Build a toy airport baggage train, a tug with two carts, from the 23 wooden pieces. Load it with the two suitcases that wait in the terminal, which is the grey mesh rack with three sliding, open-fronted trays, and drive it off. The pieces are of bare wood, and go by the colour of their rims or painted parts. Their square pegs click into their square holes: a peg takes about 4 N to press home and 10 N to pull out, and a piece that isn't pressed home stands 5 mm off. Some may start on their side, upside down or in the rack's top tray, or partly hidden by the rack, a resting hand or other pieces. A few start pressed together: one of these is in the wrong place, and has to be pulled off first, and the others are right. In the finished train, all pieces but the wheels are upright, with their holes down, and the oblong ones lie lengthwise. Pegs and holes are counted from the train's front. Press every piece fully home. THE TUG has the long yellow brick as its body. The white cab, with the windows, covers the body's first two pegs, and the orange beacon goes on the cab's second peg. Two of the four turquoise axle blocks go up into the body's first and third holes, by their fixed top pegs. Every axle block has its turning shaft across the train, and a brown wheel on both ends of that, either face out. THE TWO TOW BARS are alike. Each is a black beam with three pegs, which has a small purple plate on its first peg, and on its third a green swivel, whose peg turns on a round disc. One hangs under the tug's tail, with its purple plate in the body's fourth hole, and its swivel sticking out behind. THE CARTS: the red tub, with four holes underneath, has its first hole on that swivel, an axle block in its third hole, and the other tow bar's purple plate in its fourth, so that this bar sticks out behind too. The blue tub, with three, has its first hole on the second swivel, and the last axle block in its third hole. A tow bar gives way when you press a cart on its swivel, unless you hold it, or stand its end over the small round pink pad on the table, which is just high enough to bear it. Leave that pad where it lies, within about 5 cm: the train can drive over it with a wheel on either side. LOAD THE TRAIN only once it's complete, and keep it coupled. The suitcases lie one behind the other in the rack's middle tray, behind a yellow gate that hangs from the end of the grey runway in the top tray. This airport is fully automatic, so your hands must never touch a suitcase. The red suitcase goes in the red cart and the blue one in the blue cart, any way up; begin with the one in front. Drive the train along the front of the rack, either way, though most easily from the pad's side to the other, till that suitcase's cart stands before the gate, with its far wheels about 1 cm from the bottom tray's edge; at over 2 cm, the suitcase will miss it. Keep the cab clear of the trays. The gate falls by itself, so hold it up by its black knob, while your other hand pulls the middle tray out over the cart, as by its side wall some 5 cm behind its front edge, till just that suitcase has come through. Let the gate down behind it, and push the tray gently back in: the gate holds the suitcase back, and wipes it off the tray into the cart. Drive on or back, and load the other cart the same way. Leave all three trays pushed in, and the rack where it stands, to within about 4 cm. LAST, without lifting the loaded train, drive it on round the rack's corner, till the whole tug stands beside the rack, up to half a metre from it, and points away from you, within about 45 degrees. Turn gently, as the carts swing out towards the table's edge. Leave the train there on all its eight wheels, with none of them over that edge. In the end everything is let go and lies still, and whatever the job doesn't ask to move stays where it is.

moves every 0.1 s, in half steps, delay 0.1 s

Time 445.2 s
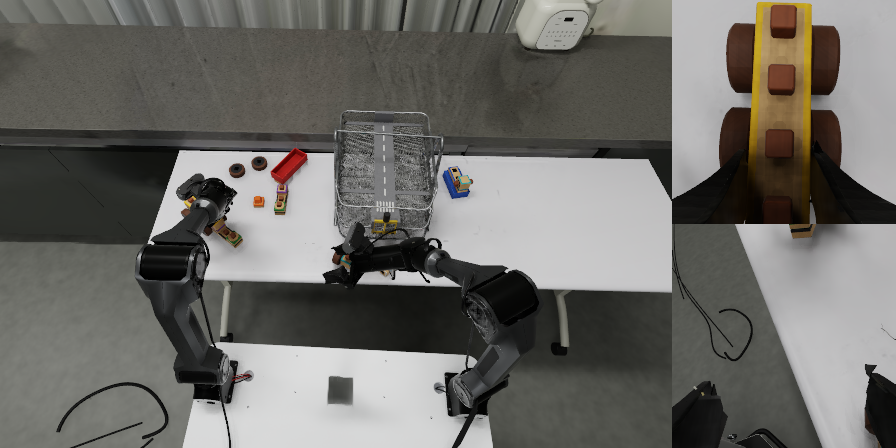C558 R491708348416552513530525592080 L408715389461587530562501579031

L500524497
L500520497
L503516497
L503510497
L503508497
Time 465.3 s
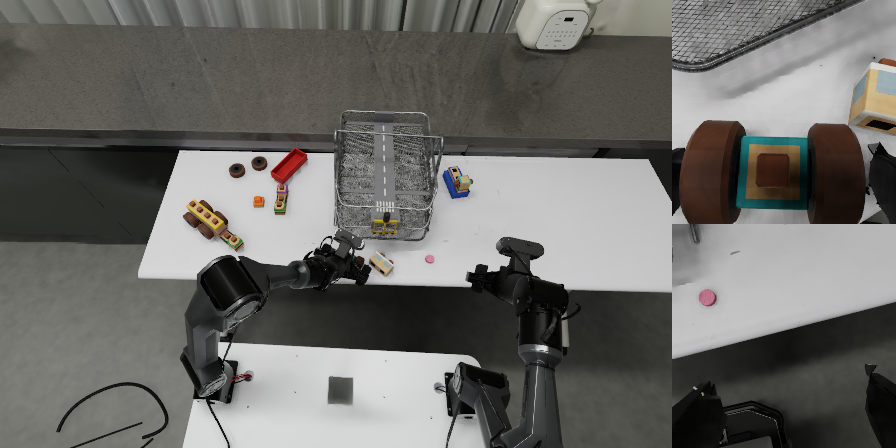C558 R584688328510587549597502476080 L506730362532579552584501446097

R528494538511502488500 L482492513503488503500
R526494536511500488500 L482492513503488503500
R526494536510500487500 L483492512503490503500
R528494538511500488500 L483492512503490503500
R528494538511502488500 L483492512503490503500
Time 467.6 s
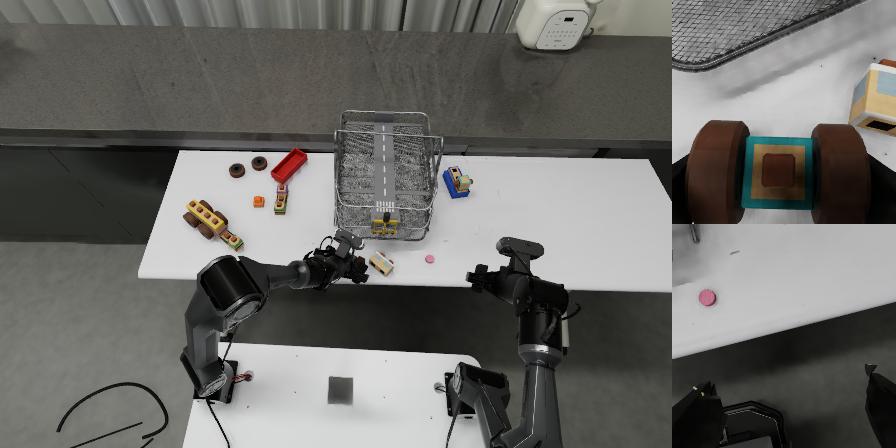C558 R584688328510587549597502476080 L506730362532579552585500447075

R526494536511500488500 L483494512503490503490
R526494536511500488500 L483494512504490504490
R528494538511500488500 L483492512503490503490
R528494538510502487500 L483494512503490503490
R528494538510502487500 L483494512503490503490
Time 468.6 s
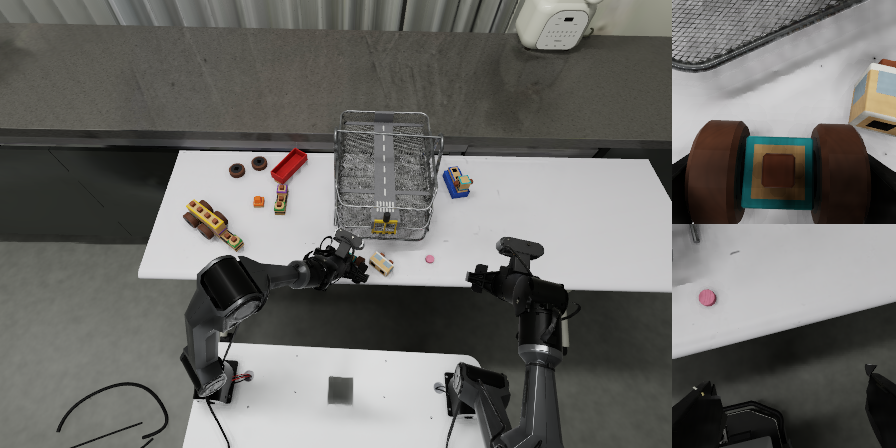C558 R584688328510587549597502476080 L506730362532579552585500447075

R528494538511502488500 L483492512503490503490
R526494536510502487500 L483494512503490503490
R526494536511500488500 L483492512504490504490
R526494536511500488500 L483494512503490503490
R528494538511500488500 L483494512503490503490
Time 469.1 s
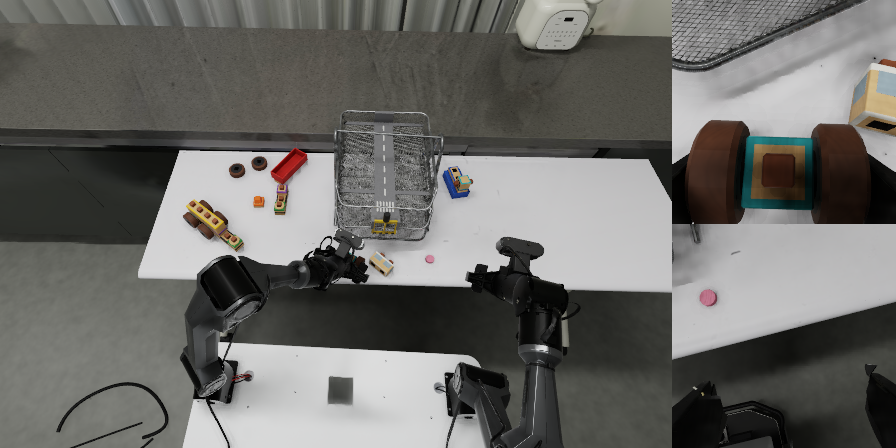C558 R584688328510587549597502476080 L506730362532579552585500447075

R528494538510502487500 L483492512503490503490
R528494538510502487500 L483492512503490503490
R526494536511502488500 L483494512503490503490
R528494538511500488500 L483494512503490503490
R528494538511500488500 L483494512503490503490
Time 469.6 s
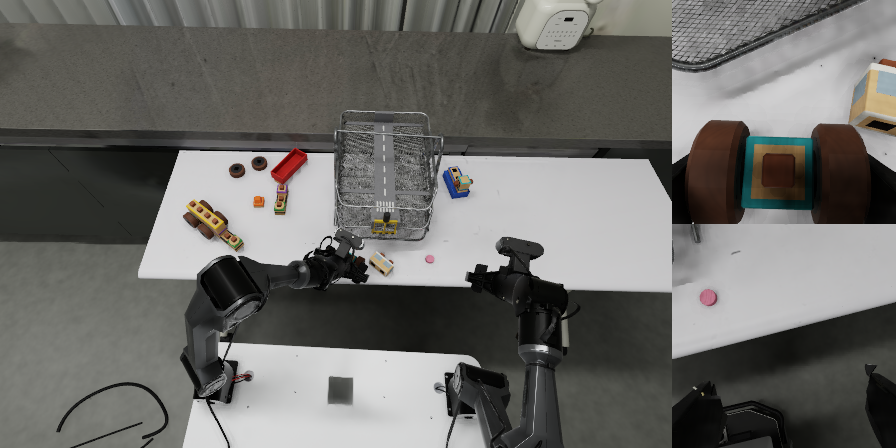C558 R584688328510587549597502476080 L506730362532579552585500447075

R528494538511502488500 L483494512503490503490
R528494538511502488500 L483494512503490503490
R528494538511502488500 L483494512503490503490
R526494536511500488500 L458480518504490501490
R526494536511500488500 L434468526506492500490
R526494536511502488500 L414458526507494498490
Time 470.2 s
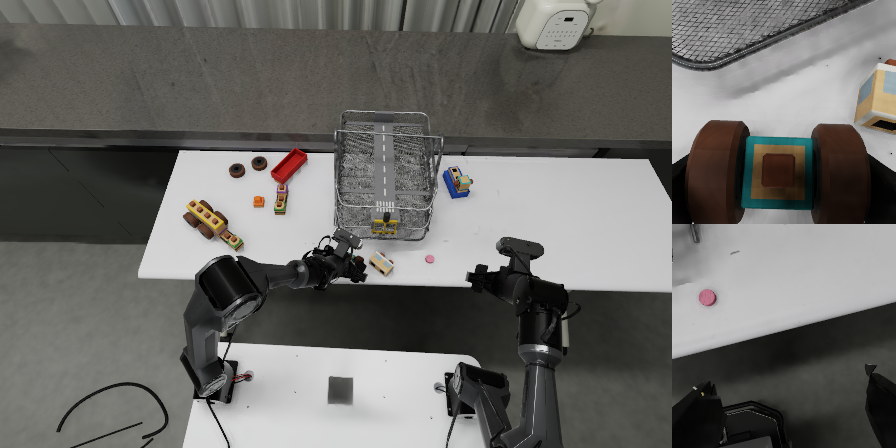C558 R584688328510587549597502476080 L504729362531579552585501448075

R528494538511502488500 L414454520507500498490
R528494538511502488500 L418456513507504498490
R526494536511500488500 L418462510507504498490
R526494536511500488500 L417468506506504500490
R528494538510502490500 L422474503506504500490
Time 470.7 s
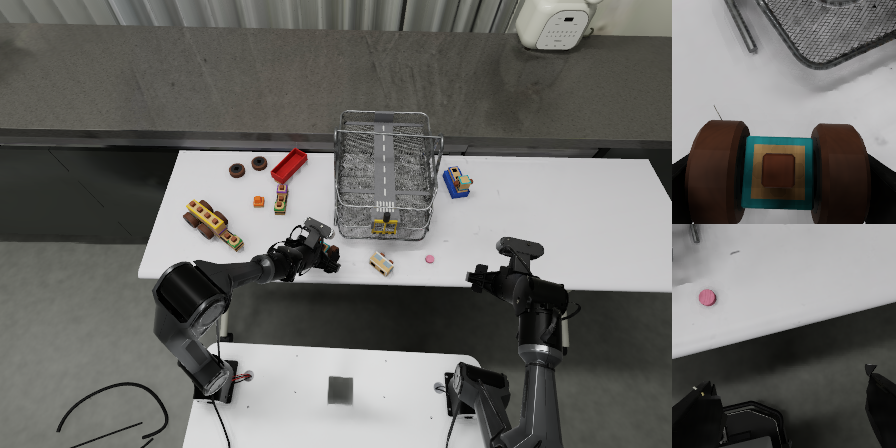C558 R584688328510587549597502476080 L487721366533577555585501448075

R528494538511502488500 L428492517501506501490
R528494538511502488500 L438506530500506503490
R526494536511502488500 L447514532497506503490
R526494536511500488500 L457518528497506503490
R526494536511500488500 L475516518
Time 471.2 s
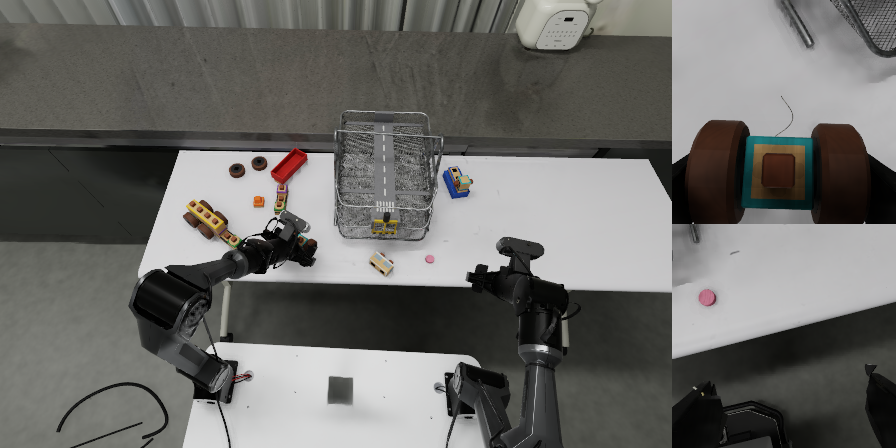C558 R584688328510587549597502476080 L473719370534576555583503444075

R526494536511500488500 L481514517
R528494538511502488500 L481512517
R528496538511502488500 L482512516497500497490
R528494538511502488500 L482512516496498496490
R526494536511502488500 L486510514496496496490
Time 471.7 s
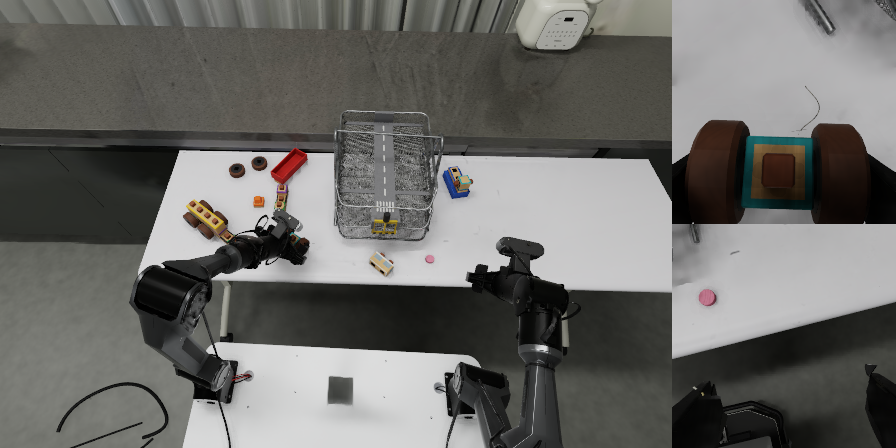C558 R584688328510587549597502476080 L468721373535577554581505441075

R526494536511502488500 L489510514
R526494536510500490500 L489510514497498497490
R526494536511500488500 L489510514
R526494536511502488500 L493508510
R526494536510502487500 L499506507
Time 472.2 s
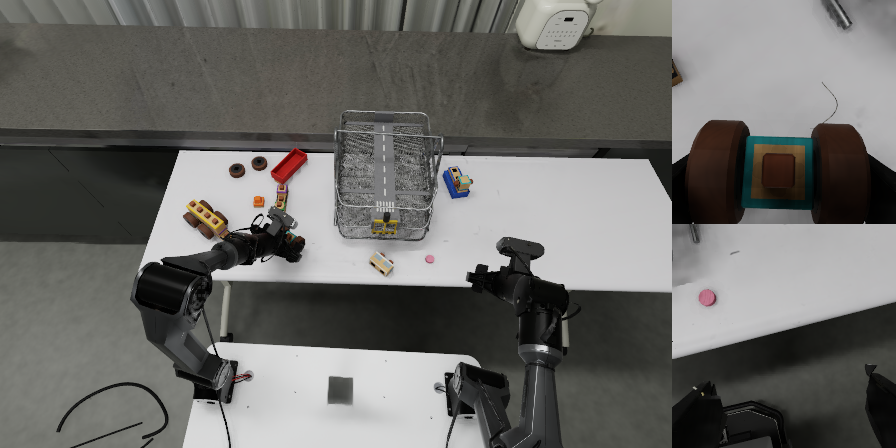C558 R584688328510587549597502476080 L465722375535577553580504441075

R526494536511502488500 L500504506
R528494538511500488500 L502504504496496496490
R528494538510500487500 L502504507496496496490
R528494538510500487500 L503504506497496494490
R528494538511502488500 L503504506497496494490
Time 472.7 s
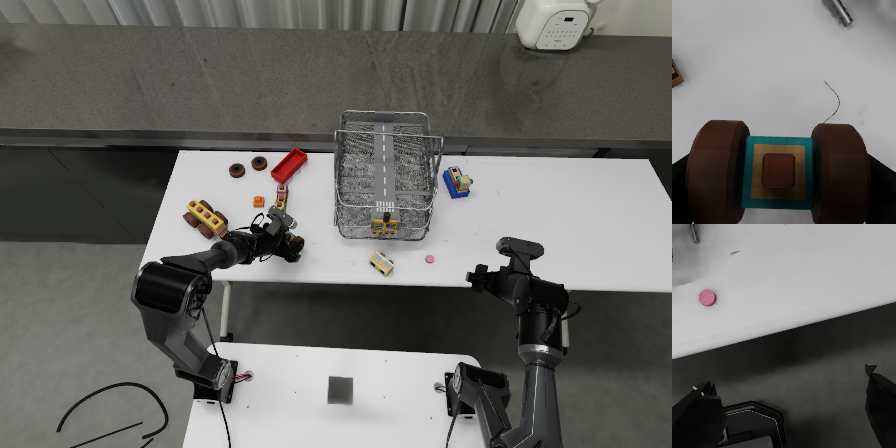C558 R584688328510587549597502476080 L464722375535578552580504440075

R526494536511502488500 L500504506497494494490
R526494536511502488500 L500506506497494494490
R526494536511500488500 L500506506497494494490
R526494536511500488500 L502506504497494494490
R528494538511500488500 L502504504496492496490
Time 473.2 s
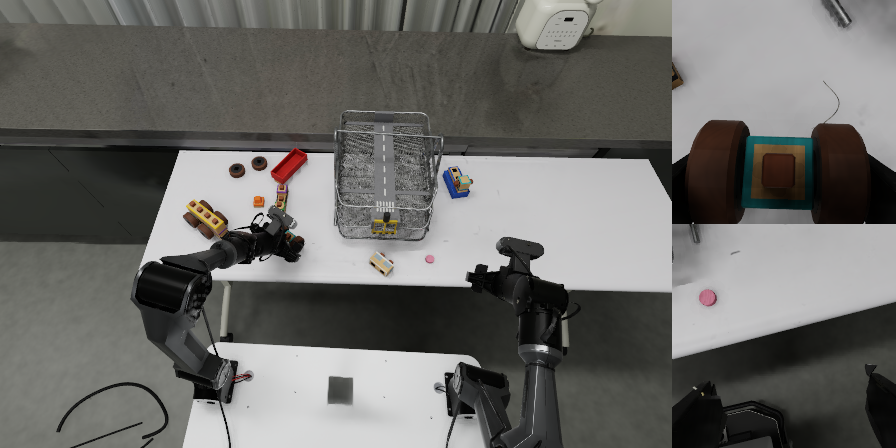C558 R584688328510587549597502476080 L464722375536578552579505439075

R528494538510502487500 L502504504496492496490
R528494538510502487500 L502506504497492494490
R526494536511502488500 L500504506498494496490
R528494538511500488500 L499504507498494496490
R528494538511500488500 L500504506496494496490
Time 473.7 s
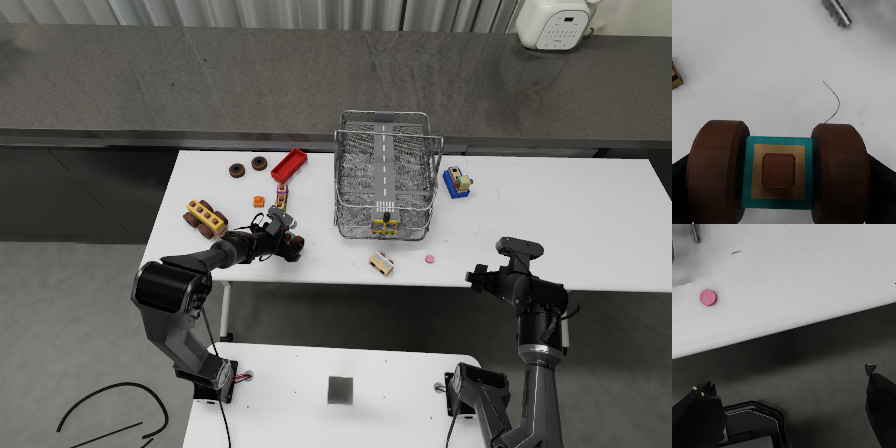C558 R584688328510587549597502476080 L464722375536578552579504439075

R528494538511502488500 L502506504496494496490
R528494538511502488500 L502504504497494494490
R528494538511502488500 L502504504498494496490
R526494536511500488500 L502504504497494494490
R526494536511500488500 L502506504497492494490
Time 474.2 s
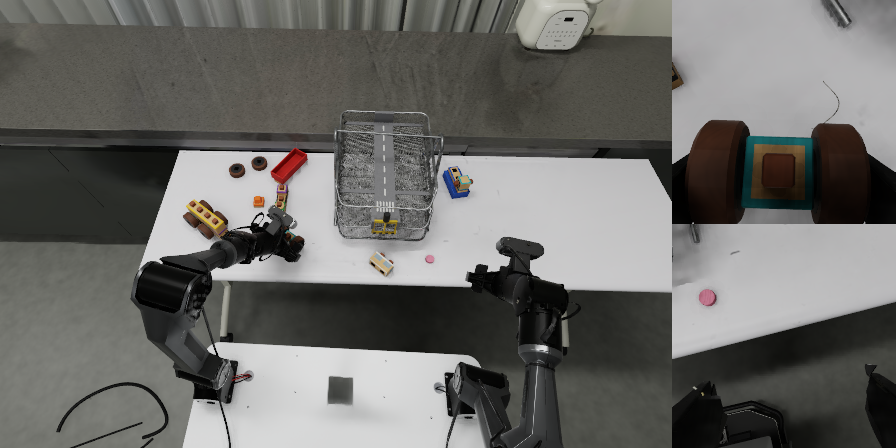C558 R584688328510587549597502476080 L464722375536578552579505439075

R526494536511502488500 L502506504497492494490
R528494538511502488500 L502506504496494496490
R528494538511502488500 L500506503496494496490
R526494536511500488500 L500506503496494496490
R526494536511500488500 L502506504497494494490
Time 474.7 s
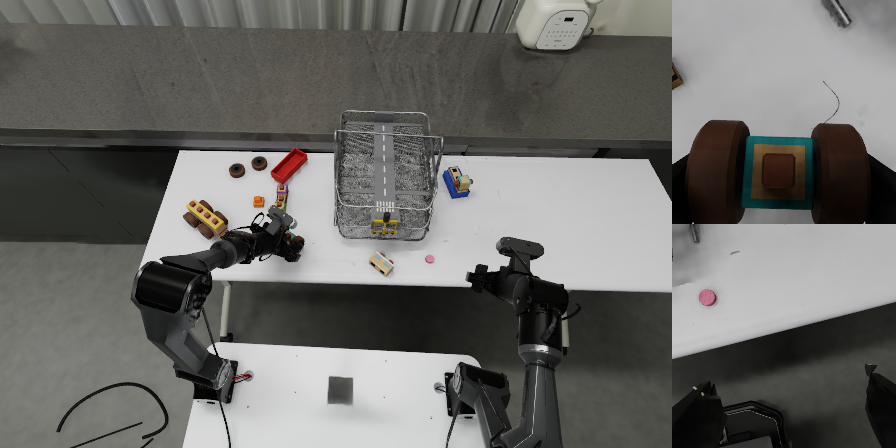C558 R584688328510587549597502476080 L464722375536578552579504439075

R528494538510502490500 L502504504497494494490
R528494538510502487500 L503510503496494496490
R528494538511502488500 L504518501494492494490
R526494536511500488500 L503528503493492496490
R526494536511500488500 L502532504493490496490
